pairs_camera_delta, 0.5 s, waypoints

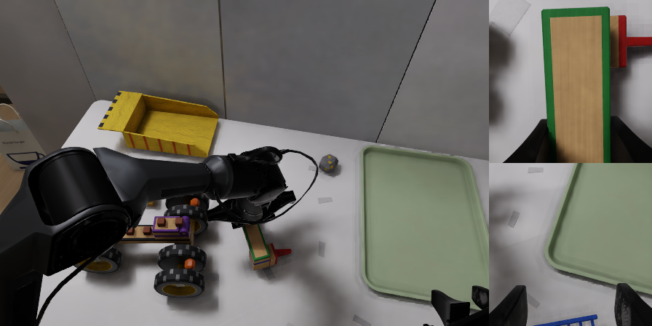R 276 174 473, -7 -12 99, 100 -7 6, 51. L 6 107 727, -8 41 91, 96 -20 18, 31. Camera 693, 0 -62 -78

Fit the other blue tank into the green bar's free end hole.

R: position x=+0 y=+0 z=+0 rotation rx=+0.0 ry=+0.1 rz=+0.0 grip=+1 | L: position x=-1 y=+3 z=+5 rotation rx=+0.1 ry=-0.1 rz=+0.1 grip=-31
